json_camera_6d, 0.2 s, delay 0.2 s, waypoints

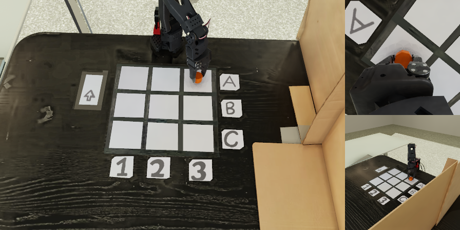R 80 -118 980, 10 64 76, -80 51 -32, 29. Camera 795, 3 -53 -85
{"arm": {"position": [0.080, -0.118, 0.980], "rotation": [0.591, 0.579, -0.562, -0.801, 0.507, -0.319], "gripper": 0.029}}

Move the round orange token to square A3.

{"arm": {"position": [0.080, -0.116, 0.986], "rotation": [0.595, 0.579, -0.558, -0.798, 0.510, -0.321], "gripper": 0.017}}
